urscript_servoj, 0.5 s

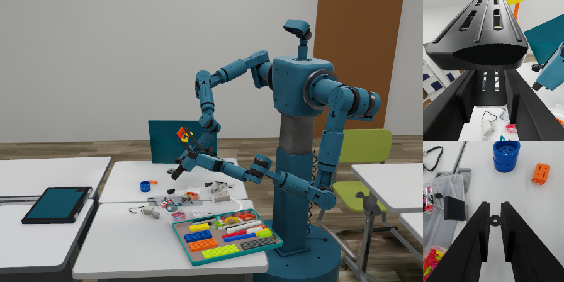R joints -19 101 146 61 -142 59 117, 604 -71 68, 67 -4 -74, -15 -98 -8, 10. L joints -101 -85 107 -108 -74 44 79, 578 148 254, 51 -86 6, -77 -49 -41, 24. Camera 1036 1614 876, -32 -88 -34, -94 34 0
servoj([-0.3242, 1.7649, 2.5447, 1.0583, -2.4859, 1.0368, 2.0404]) # right
rq_move(218) # right
servoj([-1.7608, -1.4831, 1.8632, -1.8802, -1.2977, 0.7707, 1.3753]) # left
rq_move(171) # left

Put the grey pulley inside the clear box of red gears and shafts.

servoj([-0.3247, 1.8116, 2.5060, 0.9288, -2.6007, 0.6639, 1.7798]) # right
rq_move(229) # right
rq_move(255) # left
